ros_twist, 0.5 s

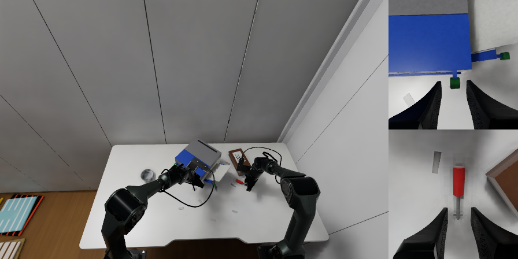R 359 -273 41, 4 8 -100, 91 -42 1, 30. L 348 28 135, 39 -33 -86, -65 -76 1, 31. Camera -84 59 985, 67 -3 -74, -3 -100 2

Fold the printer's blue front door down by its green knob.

right_twist: {linear: {x: 0.000, y: 0.000, z: 0.000}, angular: {x: 0.00, y: 0.00, z: 0.00}}
right_gripper: {position: 0.030}
left_twist: {linear: {x: 0.095, y: 0.157, z: -0.015}, angular: {x: -0.15, y: -0.13, z: 0.01}}
left_gripper: {position: 0.032}
